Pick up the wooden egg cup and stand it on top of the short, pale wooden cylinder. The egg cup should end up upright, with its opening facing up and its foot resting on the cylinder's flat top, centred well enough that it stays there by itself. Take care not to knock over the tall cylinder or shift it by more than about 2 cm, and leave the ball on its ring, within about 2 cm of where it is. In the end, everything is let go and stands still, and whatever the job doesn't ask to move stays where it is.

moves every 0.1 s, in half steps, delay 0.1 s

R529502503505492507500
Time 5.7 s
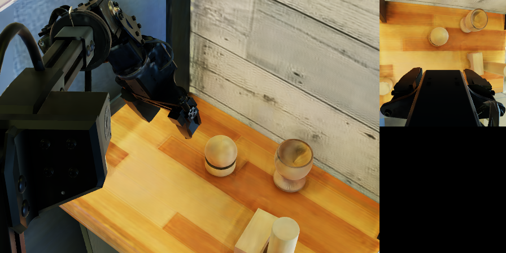C550 R499634365539592504426528561056

R553510503511486514500
R573516499511492514500
R584518493508498513500
R582520495508498513500
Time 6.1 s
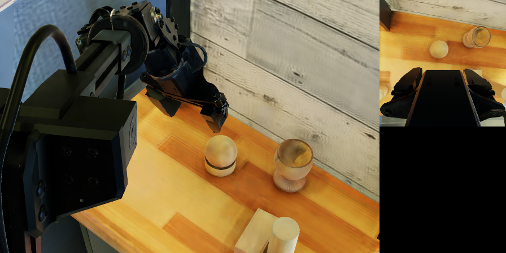C550 R508635368532594515417519553056

R556518494504500509500
R554522494504500509500
R559534500506494511500
R567538498506496511500
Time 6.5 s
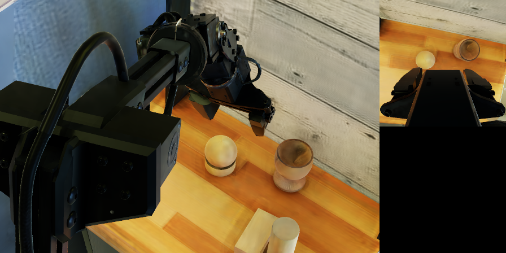C550 R519637368525594522413512547056

R554530494504502509500
R540532495504502509500
R528536499504498509500
R524538498501500508500
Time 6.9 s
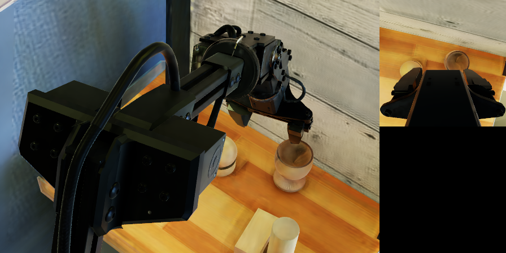C550 R528641369519595526410506544056

R522532496501502506500
R518528497501500506500
R511524496501500506500
R509522496501502506500
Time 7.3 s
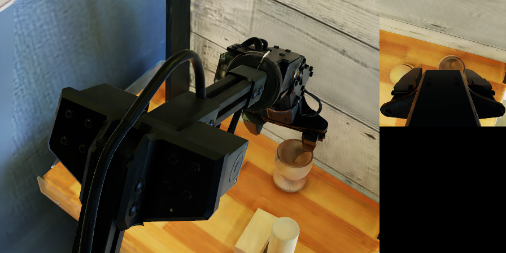C550 R532645369517595528409503542056

R509520496501502506500
R510522498
R512520498501502506500
R506518497
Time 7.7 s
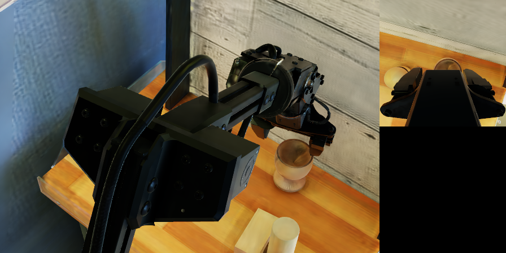C550 R534647369515595529409502541056

R501514496
R499510496
R498508498
R498510498
R498510498
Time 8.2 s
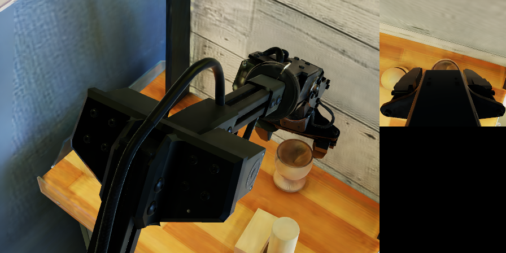C550 R535648369514595529409501541056

R497508496
R500504498
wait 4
R504516497
R508530497
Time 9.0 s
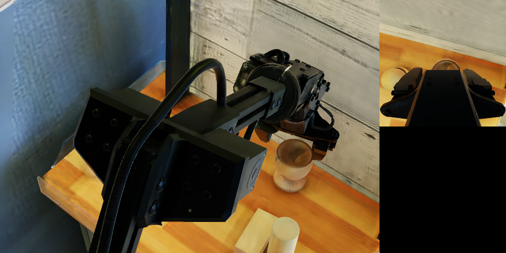C550 R535649369513595530409500542056

R507526495
R504522497
R500518500
R500518500
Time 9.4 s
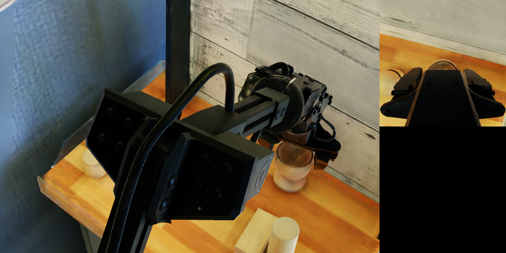C550 R537654369513595530409499542056

R498520498
R498512500
R498512500
R498512502
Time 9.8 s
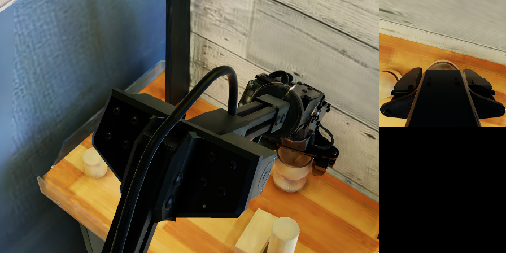C550 R537657369513595530409499542056

R498516500
R500512500
R500506500500498500480
R498500502502498498480
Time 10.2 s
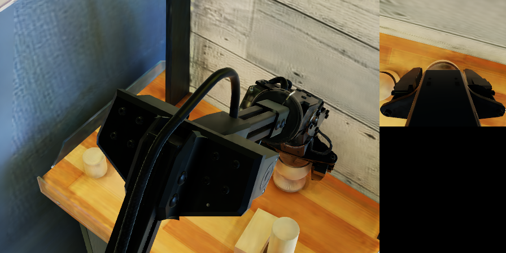C550 R537659369513595529409499542052

R500500500500498500489
R500498502500500500489
R500498500500500500489
hold
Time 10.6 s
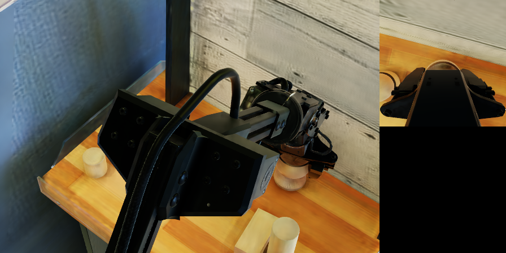C550 R537659369513594530409499542048

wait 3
R500472502
R500444500
R482428491500490500490
R472412489504482497490
R450434481502480498490
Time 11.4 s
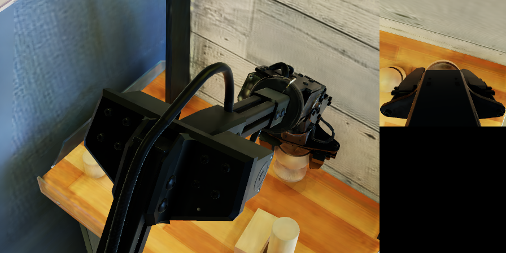C550 R535651368512595530408500538048

R435460479502484500490
R431474478502486500490
R421482488502482500490
R415486493504480499490
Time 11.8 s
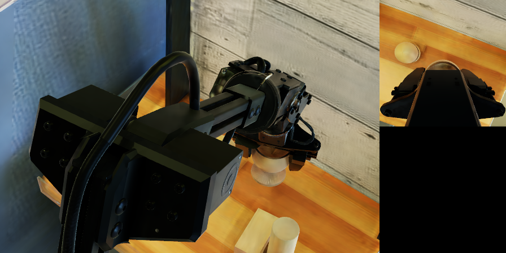C550 R526645361509595529405499531048

R416492495504480499490
R413492501502480498490
R412492506502480500490
R412492508504480499490
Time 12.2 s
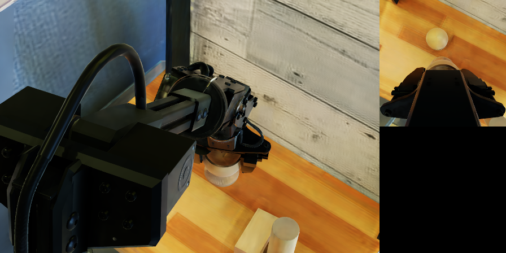C550 R511644360505595531402499521047

R415494511502480498490
R414494519502480498490
R414496521502480498490
R415496525502478500490
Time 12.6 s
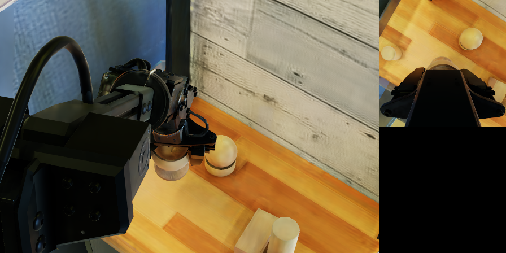C550 R496644362502595531401498512047

R418496531502478500490
R426500528500482498490
R447498522502484498490
R456512516500486498490
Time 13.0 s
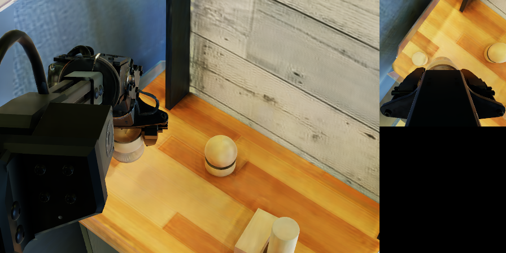C550 R484642367499594534400498502047

R464516517500488498490
R466516516498488498490
R470514512498490498490
R475512510500492498490
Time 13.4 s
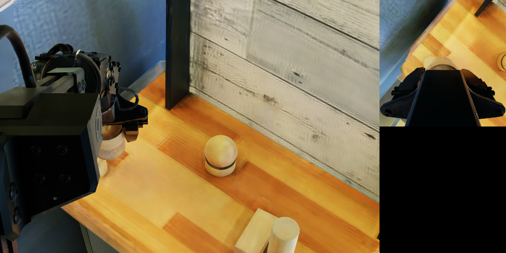C550 R478645370497594533400498497047

R479510508500492498490
R479508508500492498490
R479508508500494498490
R479508510500494500490
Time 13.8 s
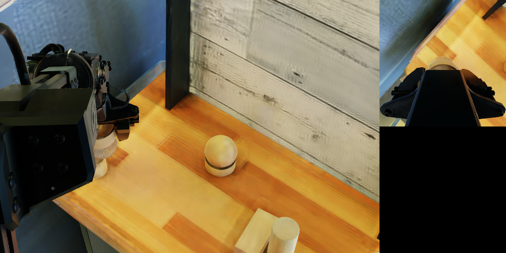C550 R476646372497594533400498494047

R481506507500494500490
R487502504
R490500502
R492500501
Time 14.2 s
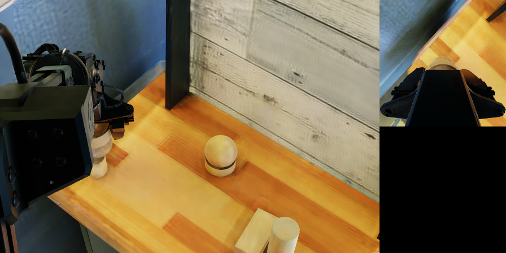C550 R474647373496594533400498493047

R492500501
R492500501
R492502499
R496502501
R498500500
hold
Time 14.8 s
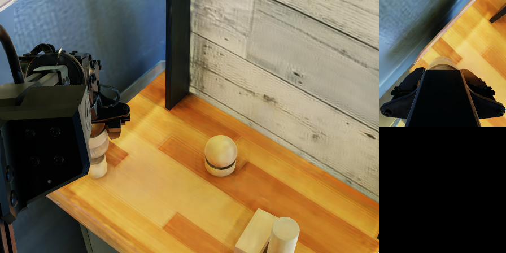C550 R473647373496594533400498492047

hold
R501506494
R500510490
R498514490
R500512490
R499514492
R499518494
